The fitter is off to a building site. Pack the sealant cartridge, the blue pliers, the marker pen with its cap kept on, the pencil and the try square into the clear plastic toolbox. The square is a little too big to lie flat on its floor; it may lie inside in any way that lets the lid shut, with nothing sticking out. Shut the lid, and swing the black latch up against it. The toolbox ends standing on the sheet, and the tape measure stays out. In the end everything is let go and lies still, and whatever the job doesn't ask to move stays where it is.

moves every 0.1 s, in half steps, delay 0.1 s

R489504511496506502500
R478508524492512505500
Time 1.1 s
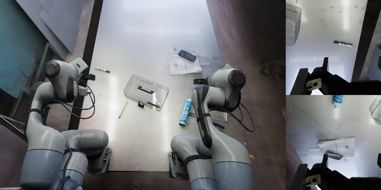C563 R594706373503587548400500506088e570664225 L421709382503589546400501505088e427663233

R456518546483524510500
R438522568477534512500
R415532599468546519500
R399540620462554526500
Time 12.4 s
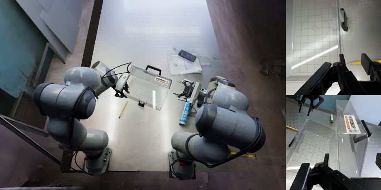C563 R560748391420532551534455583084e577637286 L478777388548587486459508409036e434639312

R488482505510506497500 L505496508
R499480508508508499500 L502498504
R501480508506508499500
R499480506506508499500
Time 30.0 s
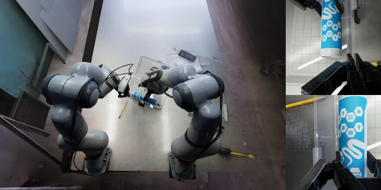C563 R510797390463591481540534585050e562651329 L480788393549586488460510409015e435643324

R500498498 L500444496500502500509
R502468496 L498426484500514504500
R502438496 L493418473499528510500
R503402494 L484438457502550522500
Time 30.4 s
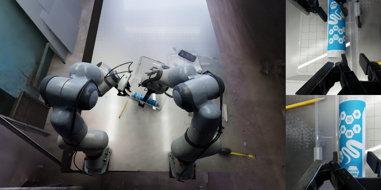C563 R509795390463591481540534585057e562650327 L481782395550586488458513410030e434642321

R505376491 L475466448507568527500
R558396472504504498500 L472490442511578531500
R608428451505506493500 L476504442513586531500
R656464429507508491500 L480508442517590529500
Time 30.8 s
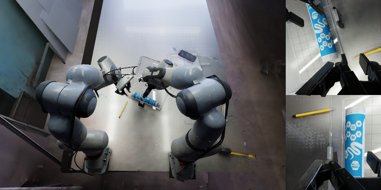C563 R510780391460590482538534586057e565644317 L478775390535591480431511428030e435640314

R682484412509506491500 L478506442521592528500
R688484407509506493500 L474504440524592524500
R684478408511506493500 L470502439528592521500
R676466411514506495482 L466502441532592519500
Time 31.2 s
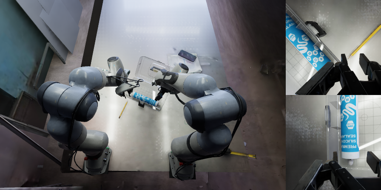C563 R535776382462592488542529586057e569639301 L478777384516596478406508466030e436639310

R672460411513504493482 L464502441534594517500
R672452411513504491483 L464500441535594513500
R672448411511504491500 L464500443537594510500
R670448411513504491500 L467524453529570507500
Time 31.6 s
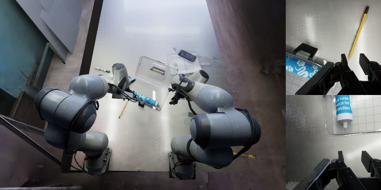C563 R560771372462593496546522586039e572637282 L476777378505599489401506512030e437638301

R670450411513504491500 L470546463521548508500
R672466409513504491500 L477542474513528507500
R672480409511506491500 L484532483507518507500
R670502407511506489500 L493520491503514506500
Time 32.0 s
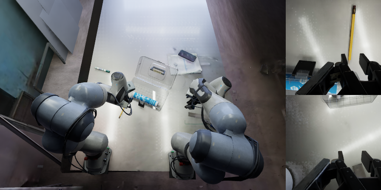C563 R585764361464593505549515586039e569639265 L472781374502600499406503533030e436637295

R670520407509506489500e490506485 L497514494503512506500
R666538408507504489500e511496513 L499512494502510504500
R664552412507504489500 L499512494500510504500
R665572418507504489500 L499512492500508504500
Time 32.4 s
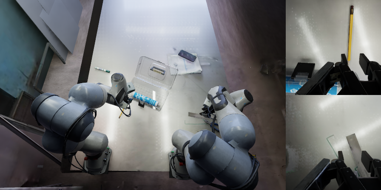C563 R609764349466593514552506585039e568641261 L472782374501600500407501536030e436637296

R667588416505504489500 L499510494
R626606435497502490500 L498508496
R588614455491500493500 L498504500
R550588479487500495500
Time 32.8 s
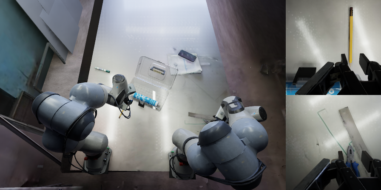C563 R628774340469592524555497584039e574639267 L472783373500600500408500540030e437637297

R531560491487498495500
R524532498489498495500
R522514500494498497500
R522506500
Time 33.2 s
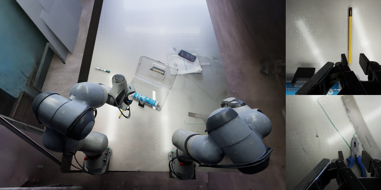C563 R630782338470593520554500584039e581638277 L472784373500600500408500539030e436637297

R520506498
R516508496
R512510495
R508510495
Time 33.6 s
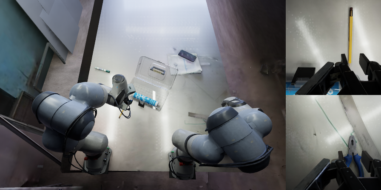C563 R632782338471594519554500584039e582638278 L472784373500600500408500539030e436637297

R504508496
hold
hold
R498496502
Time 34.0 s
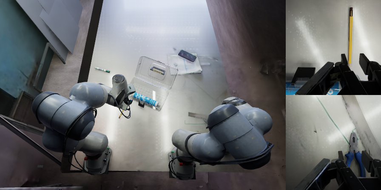C563 R633784337471594518554501584039e583638280 L472784373500600500408500539030e436637297

R498496504
R498496504
R496496502
R496496502
R496496502
R496496502
R496496502
R500524516 L489528493
R501552528 L479558486
R497582528 L477588486
R491608515492496499500 L478610484
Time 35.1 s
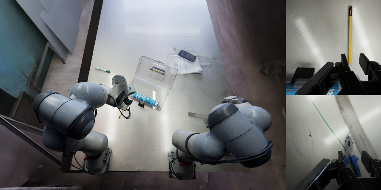C563 R632785342471593523555497583039e584638283 L471786373500600501408499539030e437638299

R494606501488494499500 L485602489
R497592494486494497500 L493586493494498497500
R505568493488496497500 L496562496496498496500
R510548495492498499500 L498542502
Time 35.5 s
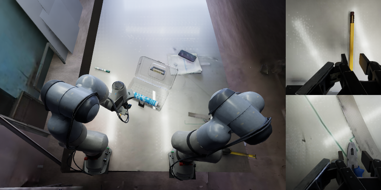C563 R629797344470593521554498584039e590640299 L469798371499600501408499539030e438640313

R512532497 L499528506
R512522495 L501520506
R510520495 L500518504
R505520493 L502518502
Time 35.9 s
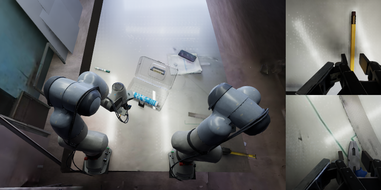C563 R629801344471594519553499585039e592642306 L469802371500600501408499539030e438642318

R505520493 L502520500
R505522491 L504520500
R507520491 L504518498
R507518491 L506516499
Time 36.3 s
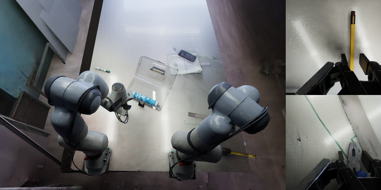C563 R629802345470593520553499584039e592642307 L468803371499600501408499539030e438642320

R509516489 L504512500
R509514491 L504510500
R507512491 L504510500
R505508493 L504510500
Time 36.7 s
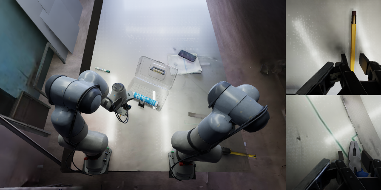C563 R629803344471594519553500585039e593643309 L468803371500600501408499539030e439642321

R503508494 L502508500
R503508494 L502506500
R503508494 L500504500
R503506494 L500504498
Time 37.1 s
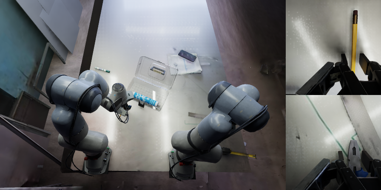C563 R630803344471594519553499585039e593643309 L469804371500600500408500539030e439643322

R503506494 L500504498
R501506494 L500504498
R501506494 L500504498
R501506494 L500504498
R501506494 L500504498
R501506494 L500504498
R501506494 L500504498
R501506494 L500498498
R501506494 L500492498
R501506494 L500494498498500500471
R501506494 L500498498498500500471
R501506494 L500498498498500500473
R501506494 L499498494498500500490
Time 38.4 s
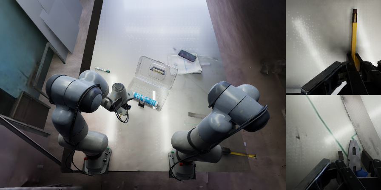C563 R630803344471594519553499585039e593643309 L469804372500600501408500539010e439643322

R501506494 L499498494498500500494
R501506494 L499498494498500500494
R501506494 L499468494498500500494
R501506494 L499436494
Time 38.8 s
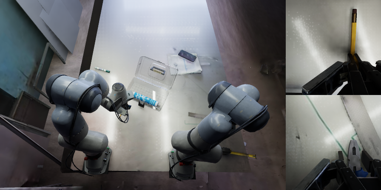C563 R630803344471594519553499585039e593643309 L469804372500600501408500539006e439643322

R501506494 L507396491498490502494
R501506494 L511358491502478504494
R501506494 L528344497507452505494
R501506494 L544344500509430505494
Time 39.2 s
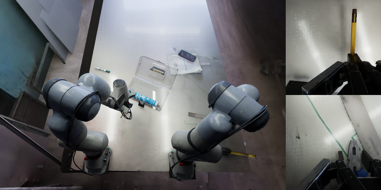C563 R630803344471594519553499585039e593643309 L473795371501600496405502530006e439640311

R501506494 L556372519508412503494
R501506494 L564402536506404501494
R501506494 L563446572504400500494
R501506494 L560480605500400500494
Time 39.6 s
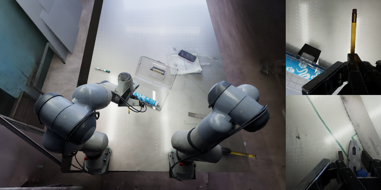C563 R630803344471594519553499585039e593643309 L482778374500600500401500488006e439638296

R501506494 L559506635498400500494
R501506494 L567522652494400499494
R501506494 L582522657494400497494
R501506494 L591516656494400497494
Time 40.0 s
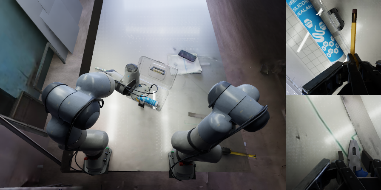C563 R630803344471594519553499585039e593643309 L491776391500600503420501440006e440640310

R501506494 L581530629494418501494
R501506494 L566544600496436502494
R501506494 L542576560498462504494
R501506494 L521600532500480504494
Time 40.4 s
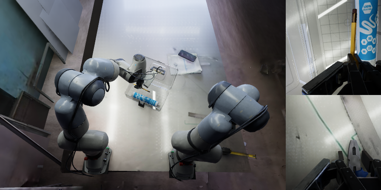C563 R630803344471594519553499585039e593643309 L503782409502600499452500412006e441649333

R501506494 L508594517502492504494
R501506494 L501580514
R501506494 L500556516504498504494
R501506494 L502536520506500503494
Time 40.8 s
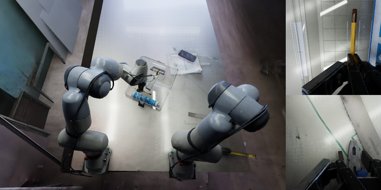C563 R630803344471594519553499585039e593643309 L504799409501600497457497410006e444657344

R501506494 L502512522508500503494
R501506494 L504496520508500503494
R501506494 L502490520508502503494
R501506494 L502490518508502503494
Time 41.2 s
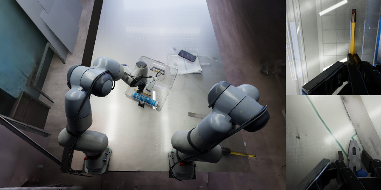C563 R630803344471594519553499585039e593643309 L504803410501600496458497409006e445660347

R501506494 L502490516506500503494
R501506494 L500490516506500503494
R501506494 L499490514506500501494
R501506494 L501492508
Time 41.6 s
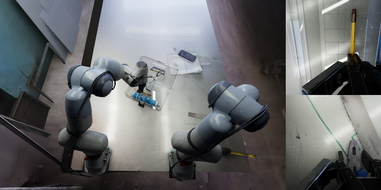C563 R630803344471594519553499585039e593643309 L504803411500600498457499410006e446660347

R501506494 L498494504
R501506494 L498494500
R501506494 L498494498
R501506494 L498494498
R501506494 L498494498
R501506494 L498494498
R501506494 L498494498
R501506494 L498494498
R501506494 L498496498
R501506494 L498496496
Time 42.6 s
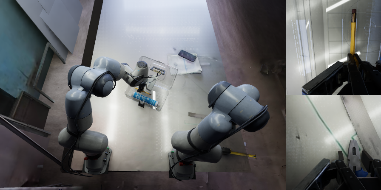C563 R630803344471594519553499585039e593643309 L505802412500600500457500410006e446660346

R501506494 L498498496
R501506494 L495500494
R501506494 L495500494
R501506494 L495502494
R501506494 L497500494
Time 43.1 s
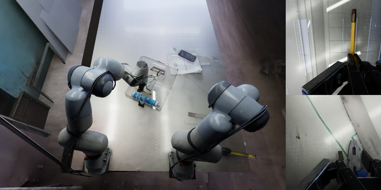C563 R630803344471594519553499585039e593643309 L505802412500600500457500410006e446659346

R501506494 L498500496
R501506494
R501506494
R501506494
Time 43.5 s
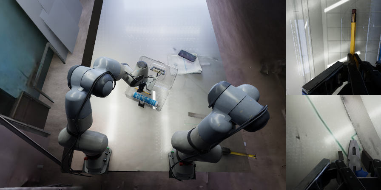C563 R630803344471594519553499585039e593643309 L504802412500600500457500410006e446659346

R501506494
R501506494
R501498494 L500500500498500500514
R501488494 L500500500498500500509
R501490494498500500461 L500470500498500500509
R501492494498500500461 L500442500
